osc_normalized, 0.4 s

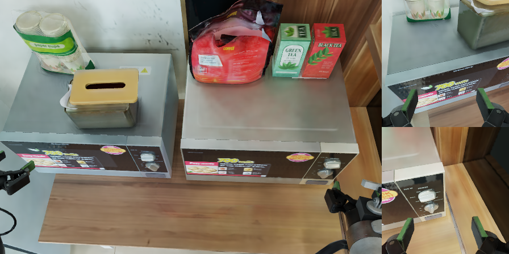R 662 -7 284, 79 26 -56, 31 -95 0, 85. L 243 767 344, 85 21 -49, 25 -97 1, 85. Camera 236 157 1122, 37 31 -88, 55 -83 -6

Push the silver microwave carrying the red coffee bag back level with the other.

[0.000, 0.000, 0.000, 0.000, 0.000, 0.000, -0.99, 0.004, 0.001, 0.000, 0.000, 0.000, 0.000, -1.00]
